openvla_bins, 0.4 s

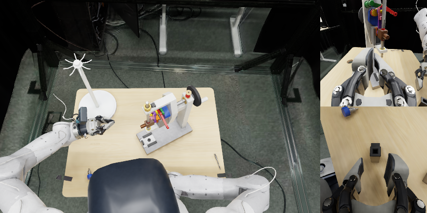R -138 311 1174, -81 -9 58, 39 -82 41, 40. L -207 68 1084, 96 -24 -11, 17 88 -44, 0. Camera 1255, 2 -44 -90

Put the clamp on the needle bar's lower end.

118 127 135 128 128 128 81 128 128 128 128 128 128 0
